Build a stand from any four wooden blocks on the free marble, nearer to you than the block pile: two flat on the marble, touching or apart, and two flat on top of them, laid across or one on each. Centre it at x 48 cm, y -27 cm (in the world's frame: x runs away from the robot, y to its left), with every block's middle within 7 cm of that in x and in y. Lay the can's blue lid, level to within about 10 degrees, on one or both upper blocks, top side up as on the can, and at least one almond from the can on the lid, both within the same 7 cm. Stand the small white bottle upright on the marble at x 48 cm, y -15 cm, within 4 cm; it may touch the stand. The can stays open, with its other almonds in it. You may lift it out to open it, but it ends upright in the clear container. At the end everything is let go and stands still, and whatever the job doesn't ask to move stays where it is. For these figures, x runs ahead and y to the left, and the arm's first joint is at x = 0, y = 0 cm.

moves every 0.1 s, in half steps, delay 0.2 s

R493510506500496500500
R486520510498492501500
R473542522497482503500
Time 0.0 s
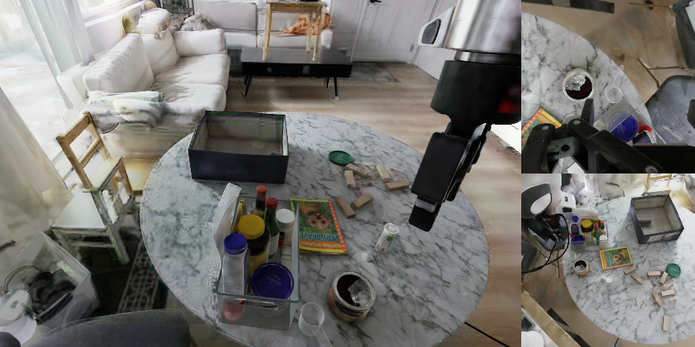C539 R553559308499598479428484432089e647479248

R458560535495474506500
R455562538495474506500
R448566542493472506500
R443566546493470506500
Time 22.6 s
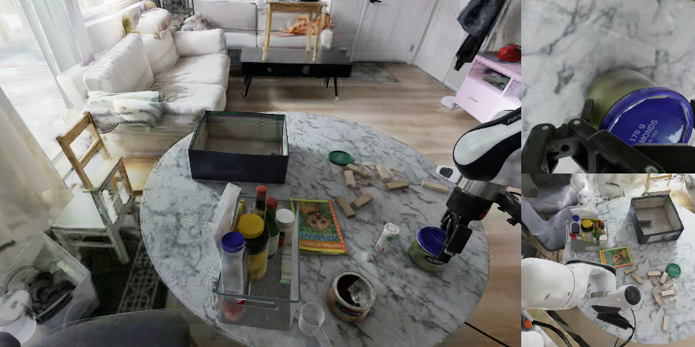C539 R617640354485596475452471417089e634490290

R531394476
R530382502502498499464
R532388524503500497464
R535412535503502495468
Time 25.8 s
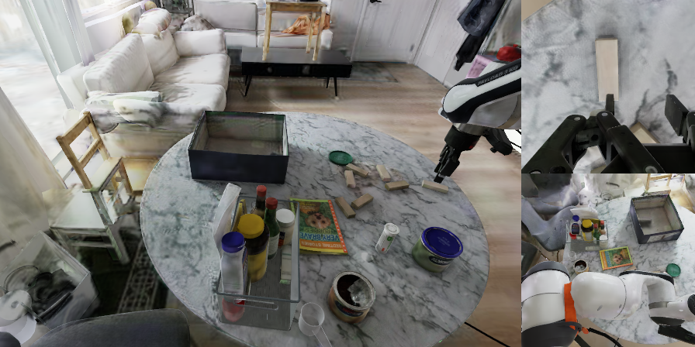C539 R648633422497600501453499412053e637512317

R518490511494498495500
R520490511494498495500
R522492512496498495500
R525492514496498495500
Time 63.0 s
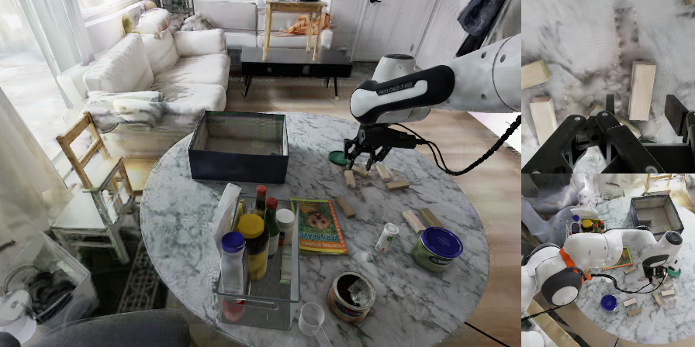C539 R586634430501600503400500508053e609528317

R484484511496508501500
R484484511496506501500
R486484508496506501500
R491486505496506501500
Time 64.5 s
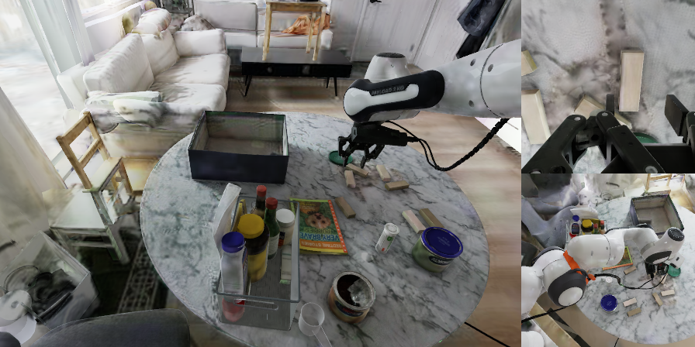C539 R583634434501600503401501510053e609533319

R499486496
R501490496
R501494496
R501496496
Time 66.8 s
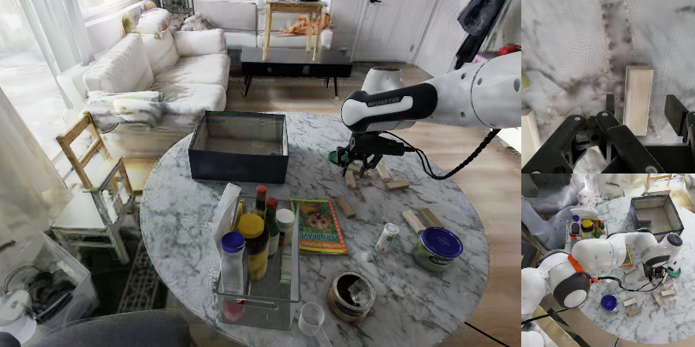C539 R584644431501600498400501510053e610538321

R495526520507494502500
R497524520506494500500
R497522518506494500500
R497520518506494500500
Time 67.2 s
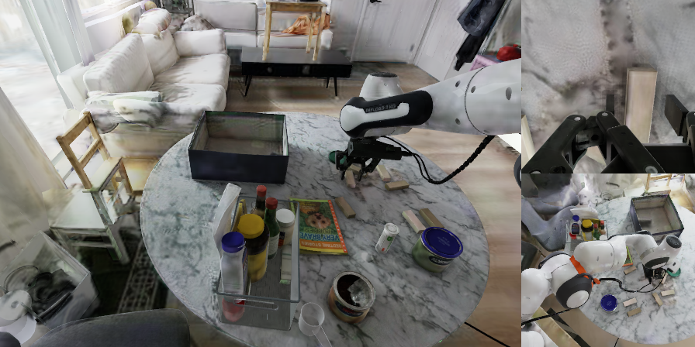C539 R583647432501600498400501510053e610541322

R497516518507494502500
R497512518507494502500
R499508517507496502460
R499508517507494502460
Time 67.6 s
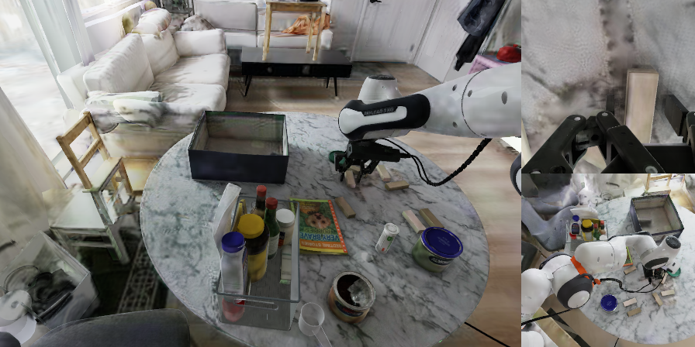C539 R583649432501600499400501509053e610542323

R498508515506494500460
R498508515506494500462
R500510513504494501472
R501512512504494501475
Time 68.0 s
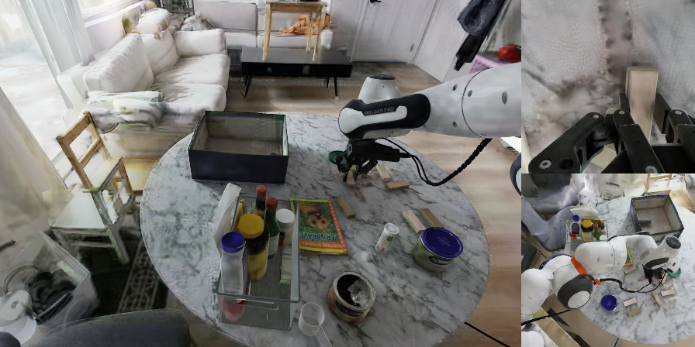C539 R583648433501600499400501510027e610542323

R501512512504494501475
R501512512504494501475
R500512513504494501490
R499512511504494501490
R499512511504496501490
R500512508
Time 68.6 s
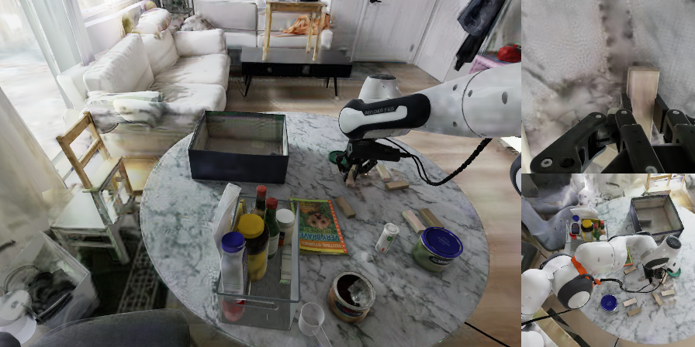C539 R583648433500600499400500509025e610542323

R500498508
R500484508
R502450506
R503418503
R504410499
R508414491
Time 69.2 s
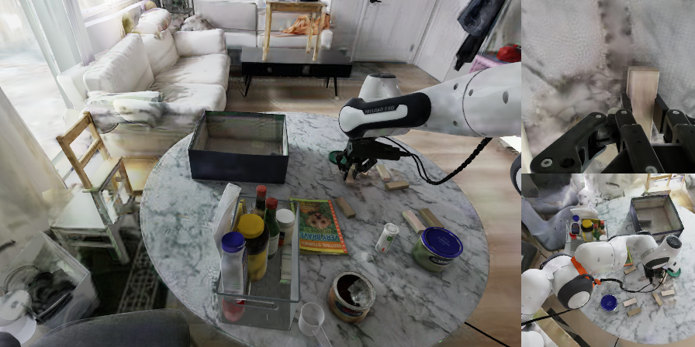C539 R583648434500600500400500509025e610542323

R512444484
R517470478498496494490
R519490478498496494490
R519498478498496492490
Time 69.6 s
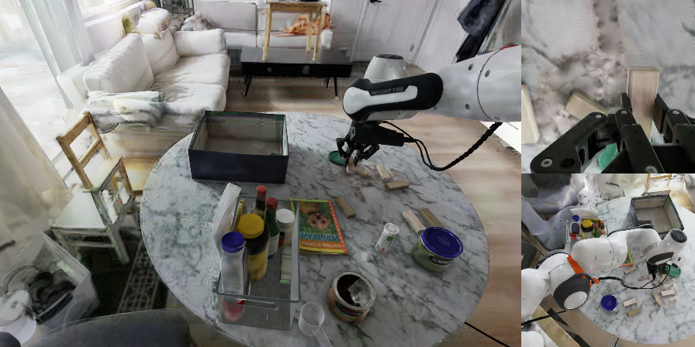C539 R581635436498600502400497509025e611537322

R517496480498496494490
R514492483498496494490
R514492483500496494490
R514492483500496494490
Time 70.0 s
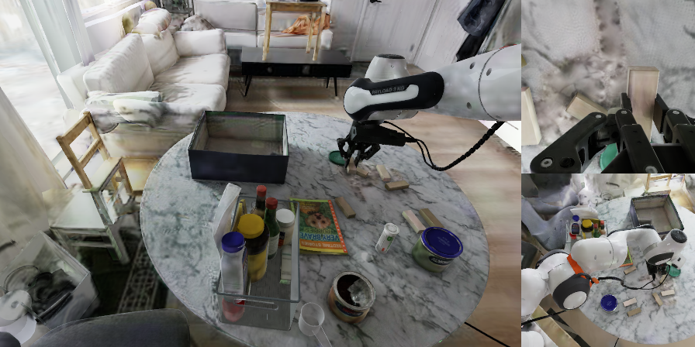C539 R582636435498600502400498509025e611536321

R514492483500496494490
R514490483500498494490
R514490485500498494490
R514492485
R514496485
R515498487
R515500487
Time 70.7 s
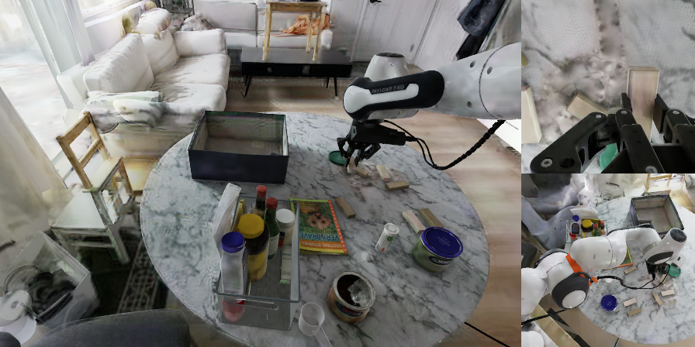C539 R581635435498600502400498508025e611535321

R515498487
R515498487
R515498487
R513498488
R513498488
R514498490
R514498490
R514498490
R514498490
R514498490
R512498490
R508500491
R505500494
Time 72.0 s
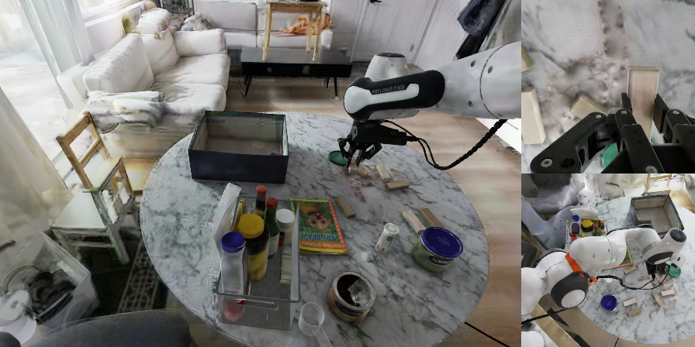C539 R583635434500600501400499508025e610535320

hold
hold
R499502504
R500502506
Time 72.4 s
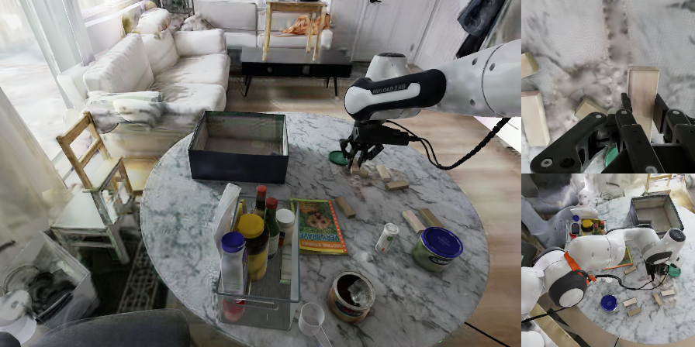C539 R583634433501600501400500508025e610533320

R500502506
R499502504
R499502504
R499502504
R499500504
R499500504
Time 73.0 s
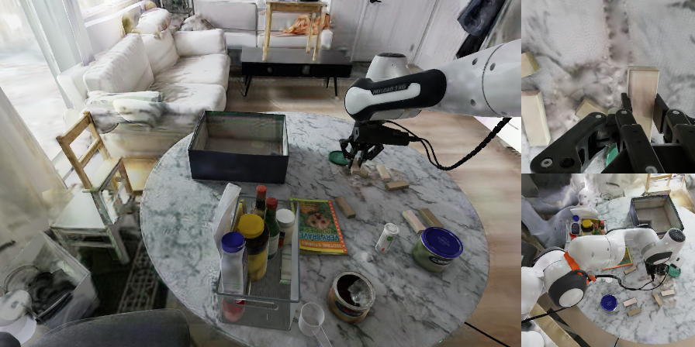C539 R584634433501600501400500508025e610533319

R508500491500498500490
R517500478500496500490
R533500455500492500490
R545498435500490500490
R554494422501490502490
R557492410501490502490
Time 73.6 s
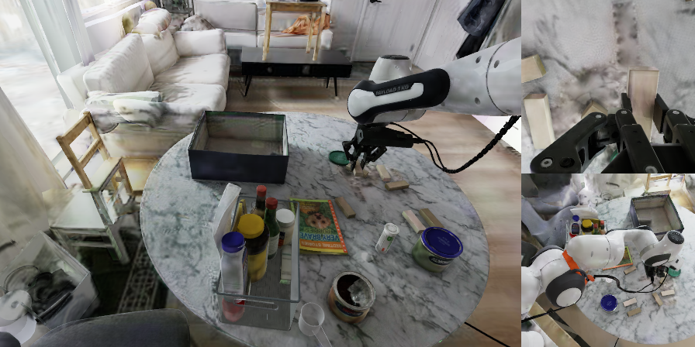C539 R586635430501600501400501505025e610529318

R560490405499490502490
R559488403499488502490
R546488422501490502490
R545488424501490502490
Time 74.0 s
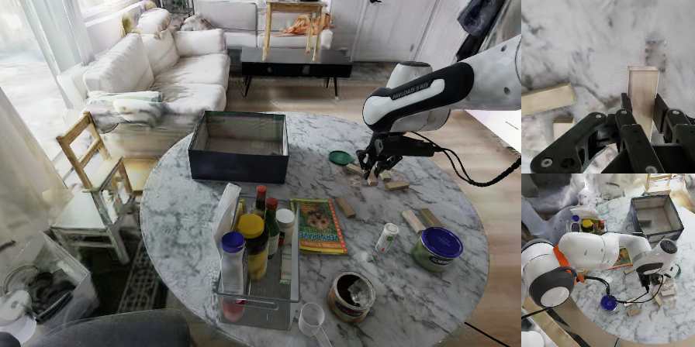C539 R595636420501600501400501500025e611518312

R547488426502490501490
R552490422502490501490
R542488438502492501490
R544486437502492501490
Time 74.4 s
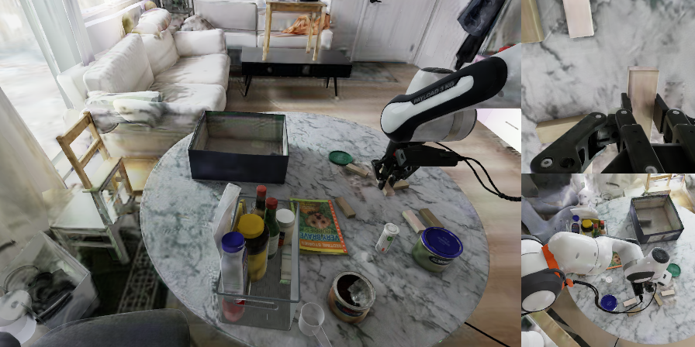C539 R603635408501600500400501494025e614509306

R547484438502492501490
R544484443502492501490
R546488443502490501490
R543490448504488501490
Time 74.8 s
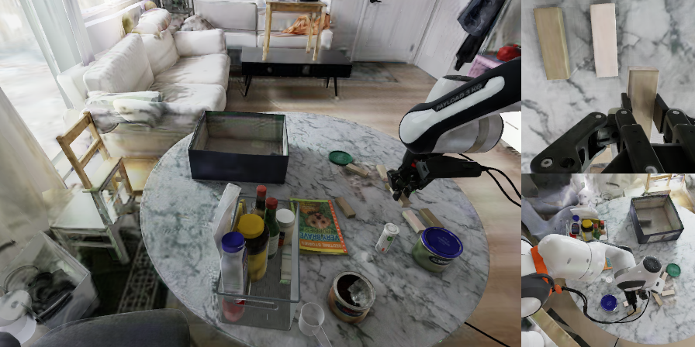C539 R609636399501600500401501490025e617503301

R532490466505492503490
R524500476505496503490
R519510486
R514508498
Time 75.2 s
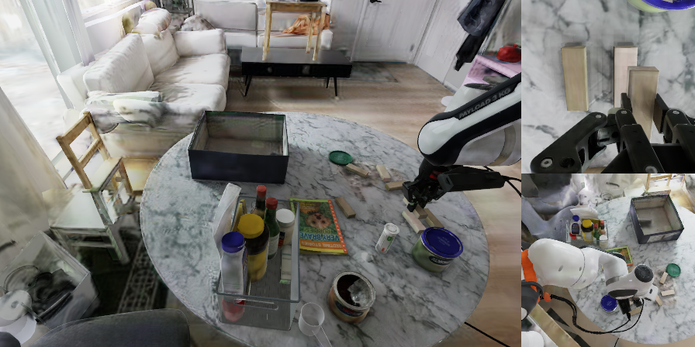C539 R616636389501600499401501484025e621497297

R509514508
R502516514
R499512519505502503490
R497516524505504503490
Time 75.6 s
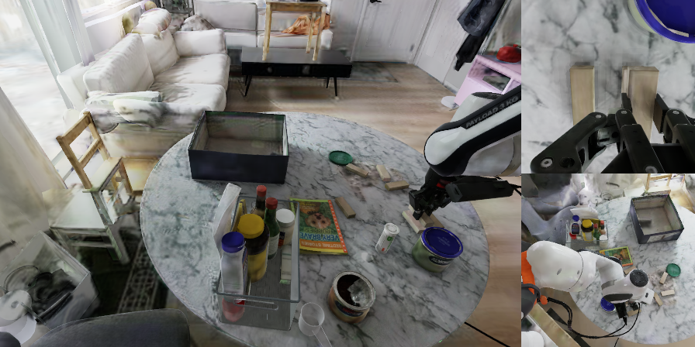C539 R619639384501600499402501482025e622496296

R495518526503504503490
R494518531503504503490
R495520533503504503490
R496522535506504505490
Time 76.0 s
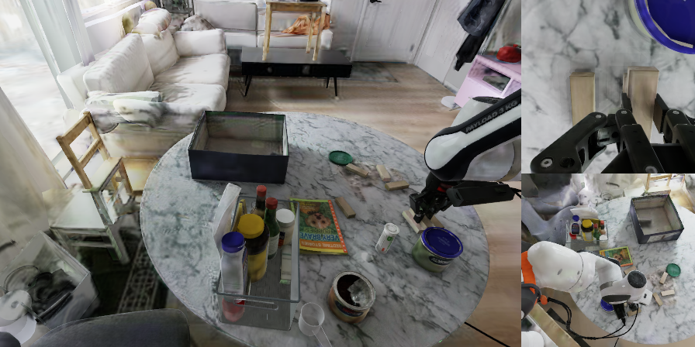C539 R619641382502600499402501482025e622496296

R496520535506504505490
R496520535505504503490
R497514534503504503490
R496510535503504503490
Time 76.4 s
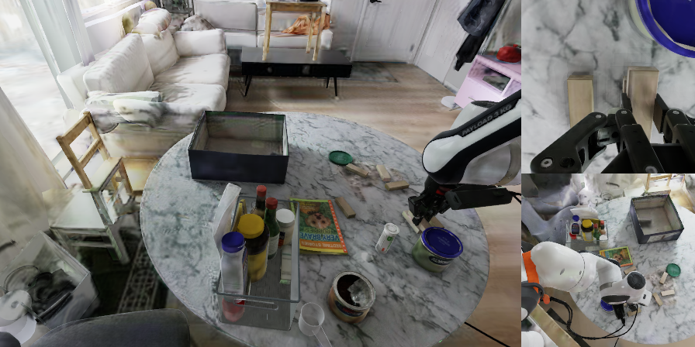C539 R619643382501600500402501482025e621497297

R494508535503504503490
R494506535505504503490
R494506535505504503490
R494506535505504503490
R494506535503504503490
R494506535503504503490
R495506533
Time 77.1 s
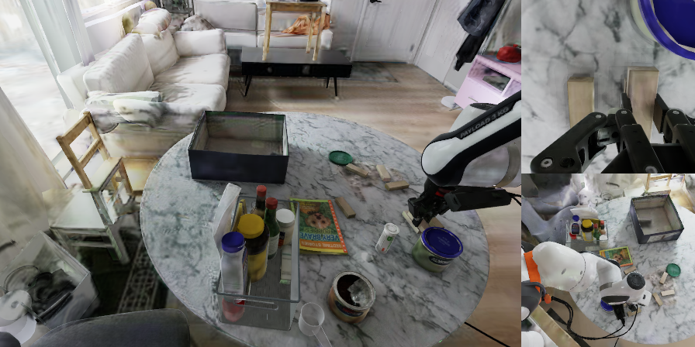C539 R619644382501600500402501482025e621498297

R496504530
R496504530
R497504526
R495504520
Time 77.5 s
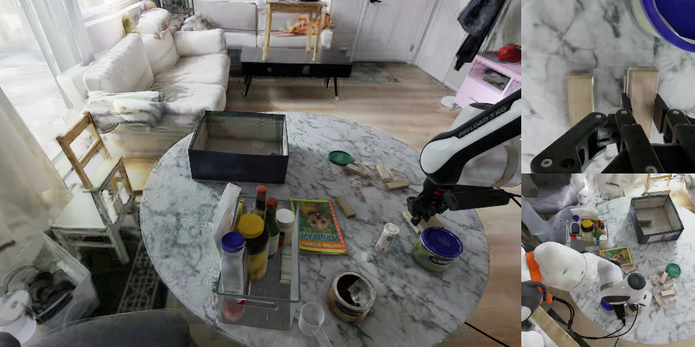C539 R619644384501600500402501483025e621498298

R495502518
R494502516
R496502516
R496502516
R496502516
R496502516
R497502518
R498502515
R499502511
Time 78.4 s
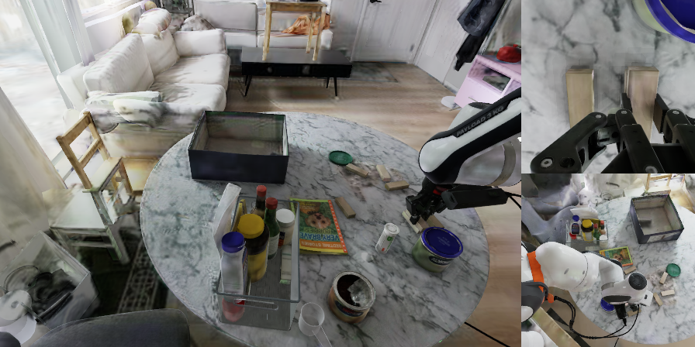C539 R619644385501600501401501483025e621499299

R500502506
R499502504
R499502502
hold
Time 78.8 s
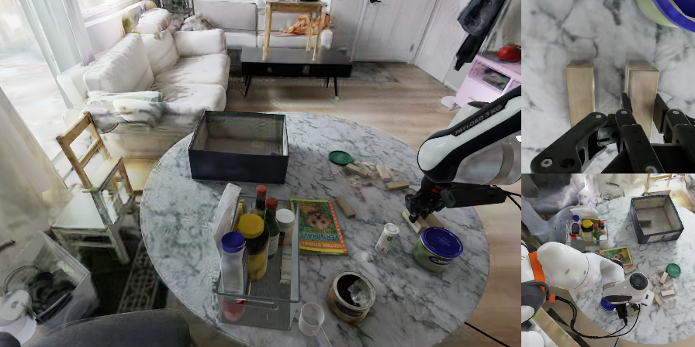C539 R619644386500600501401501483025e621499299

hold
hold
R498502501500500500514
R498502501500500500512
R500502500500500500512
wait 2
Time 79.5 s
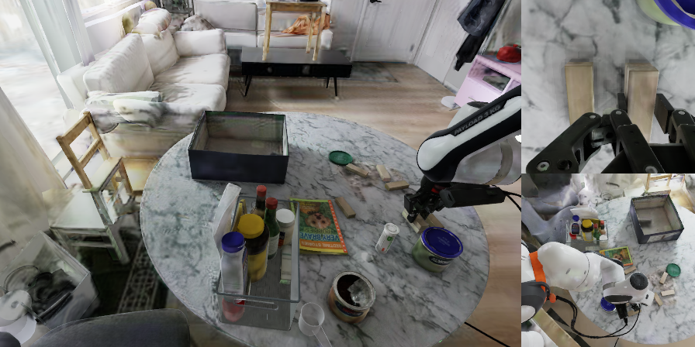C539 R619644386500600501401500483033e621500300

hold
R501496502
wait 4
R499486498
R499474498
R500440506
R501408512
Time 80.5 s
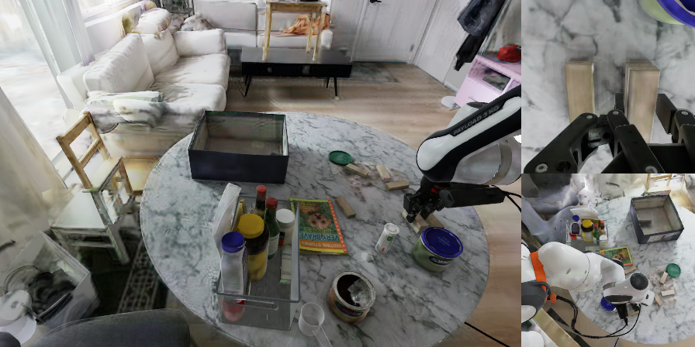C539 R619645387500600502401500483037e621500300

R502412535498504501516
R499430554498510499516
R500456565498514499513
R502482577494514495500
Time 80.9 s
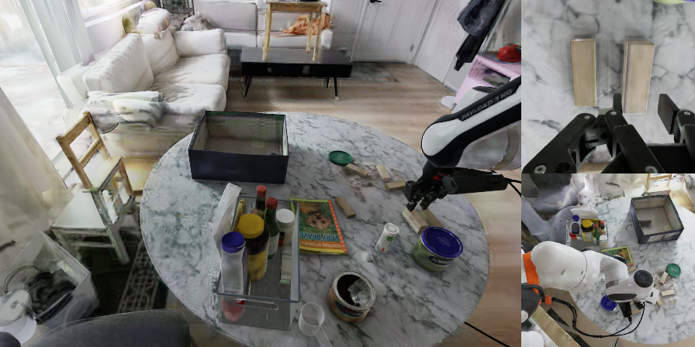C539 R618636392498600504401499483045e622498298

R504498584494514493500
R504508591494514493500
R501512598496516495500
R498512601496516495500
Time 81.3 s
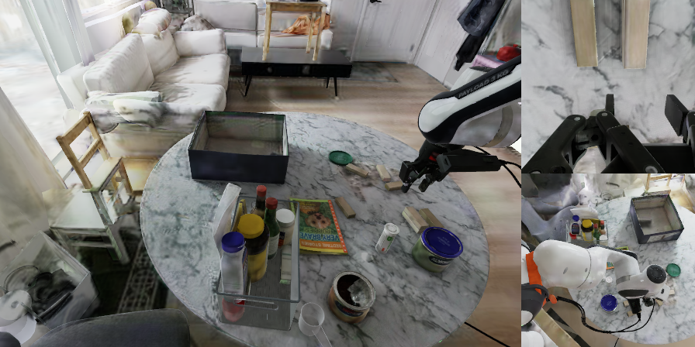C539 R617630403498600504401498488053e622500301

R495512597497516497500
R492510600495516497500
R490508601495516497500
R489508599495516497500
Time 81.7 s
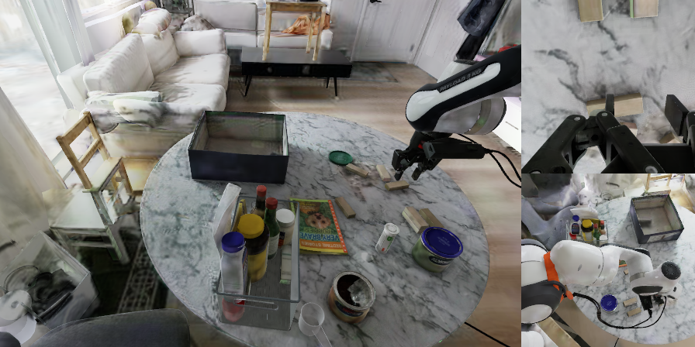C539 R618631415499600505400499493053e620507308

R490508574495512497500
R491510563498510499500
R491508555498510499500
R490506551496510499500
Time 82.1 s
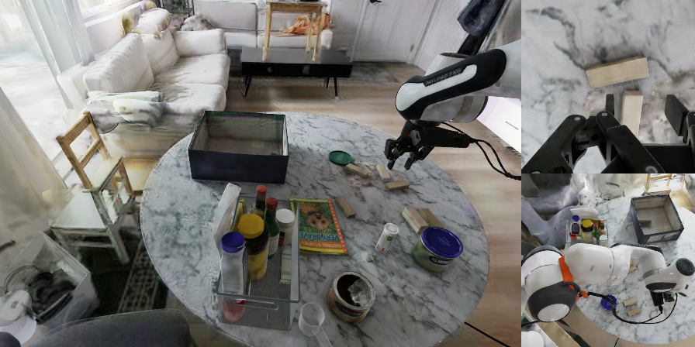C539 R617631430499600505400499498053e620518316

R491502546496510499500
R491502540496510499500
R493502533497510497500
R494504521497508497500
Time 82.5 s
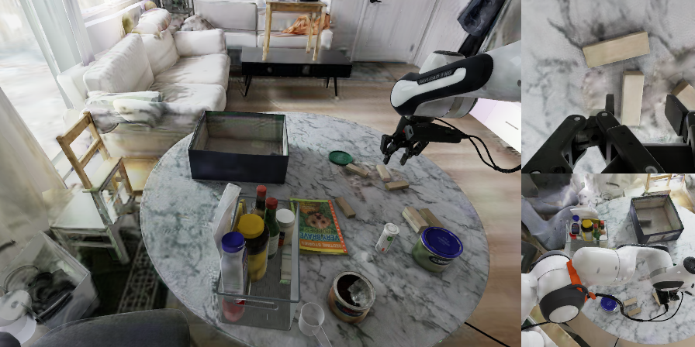C539 R617631437499600505400499501053e620524320

R492504517497506497500
R492502517495506497500
R494500516496508499500
R495500520496508499500
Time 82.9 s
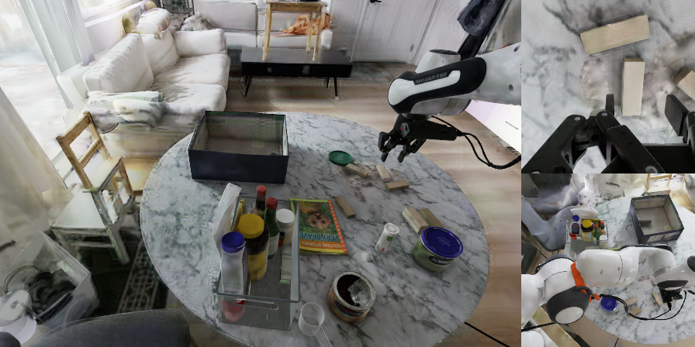C539 R616632440499600505400499502053e621528322

R496502514498508499500
R494502508497506497500
R492502502495506497500
R491500498495504497500
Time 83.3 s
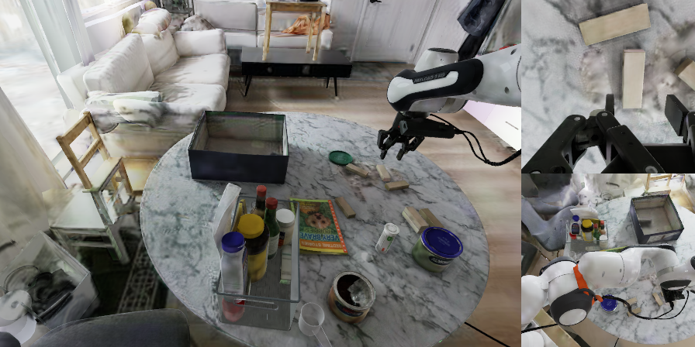C539 R617632443499600505400499503053e622531324

R495500497495504497500
R497500497497506497500
R497500497497506497500
R496500495497506497500
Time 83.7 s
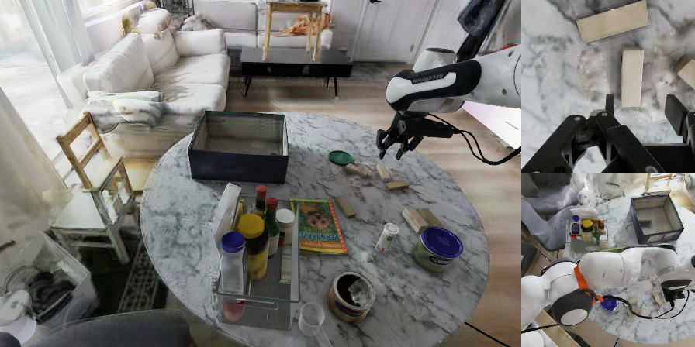C539 R616632444499600505400499503053e622532325

R496500495497504497500
R496500495497504497500
R496500495497504497500
R496500495497504497500
R496500495497504497500
R496500495497504497500
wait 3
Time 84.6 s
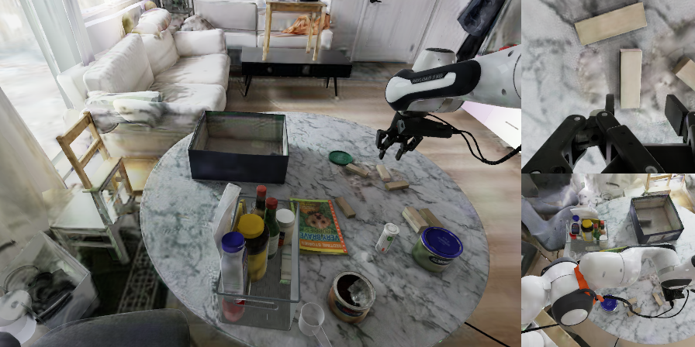C539 R616632443499600504400499505053e622533325

hold
hold
hold
hold
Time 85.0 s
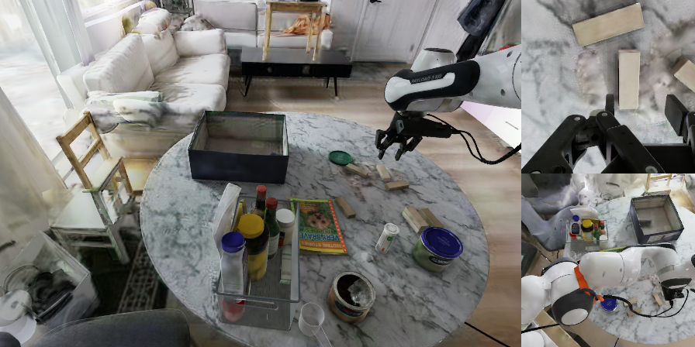C539 R615632443500600504400499505053e622533325

hold
hold
hold
R502512501500496500500
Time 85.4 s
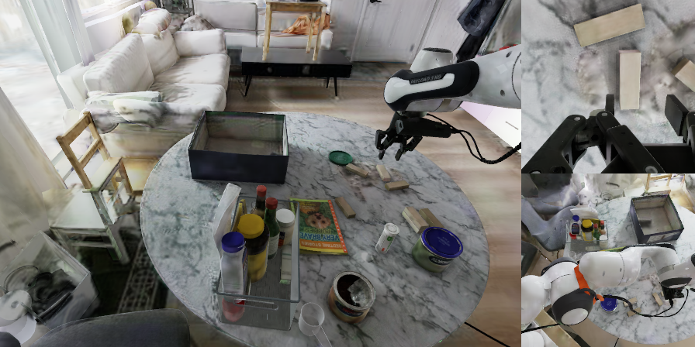C539 R615632443501600503400500505053e622533325

R502524501500492500500
R503544503500490500500
R502560506501486502500
R501564510502488501500
R498560515503492503500
R497550518506494505500
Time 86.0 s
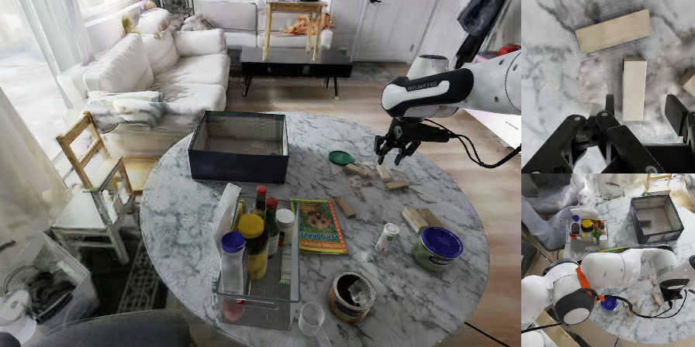C539 R616636442502600502400502503053e621535325

R495540520506494507500
R494530521506494507500
R493526519506496507500
R493520519507496508500
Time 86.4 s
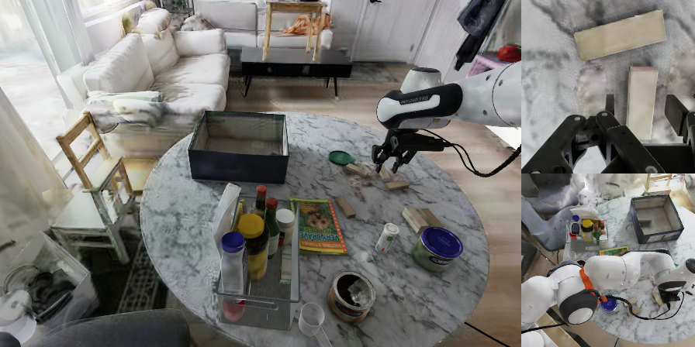C539 R617645442504600501400504502053e621540327

R493518519507496508500
R492516517507496508500
R492512517505496509500
R490510515505496509500
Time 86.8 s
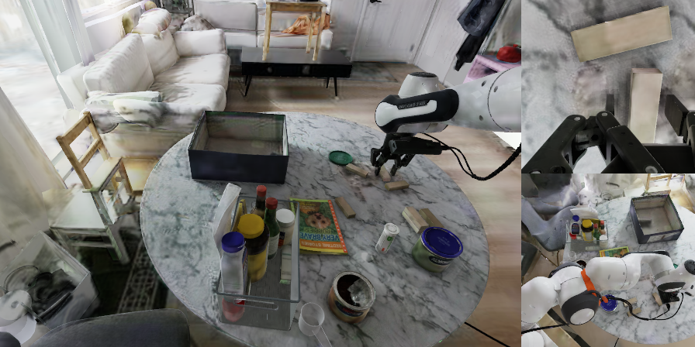C539 R617648442504600501400504501053e621543328

R490506515505496509500
R491506513505496509460
R493506510504496507460
R494508508504496507460
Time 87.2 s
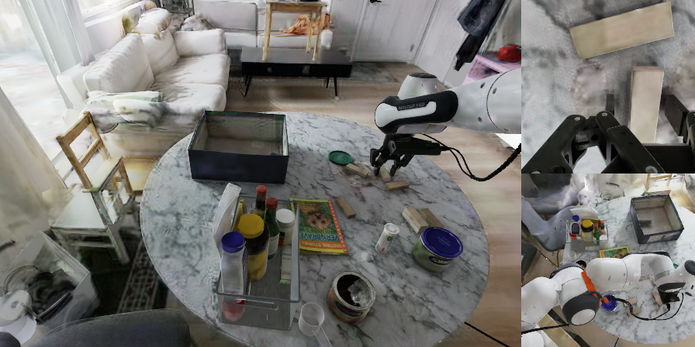C539 R617649443504600501400504501053e622544328

R496510507504498507461
R497512505502498508471
R497512505502498508475
R497512505502498508475
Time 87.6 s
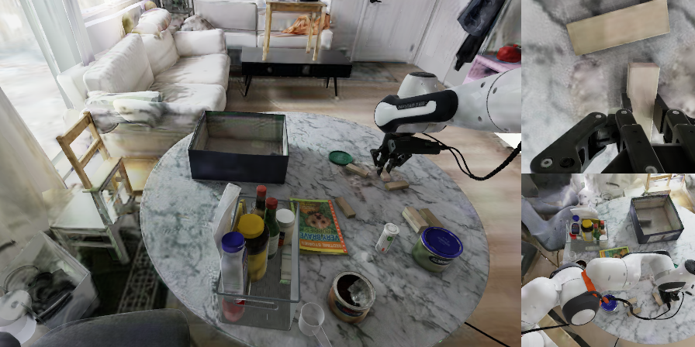C539 R616648443503600502400503501025e622544328

R497512505502498508475
R497512505502498508490
R497512505504498507490
R497512505504498505490
R496512501
R495498497
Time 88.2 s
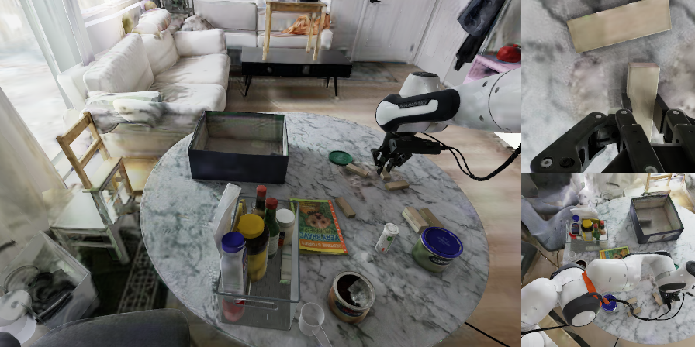C539 R616648444501600502400501501025e623544328

R496484495
R496450493
R497418490
R497406488
R499406484
R503430474
